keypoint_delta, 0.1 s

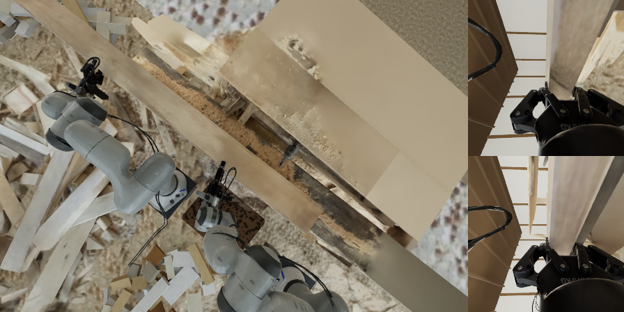R -56 1063 110, 32 2 95, 0 100 -2, 53. L -767 1068 673, 31 4 95, 0 100 -4, 53. Camera 1094, 0 99 14, 100 0 0

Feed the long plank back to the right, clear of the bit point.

R506495495502536498502456502 L505491499504450501504532495
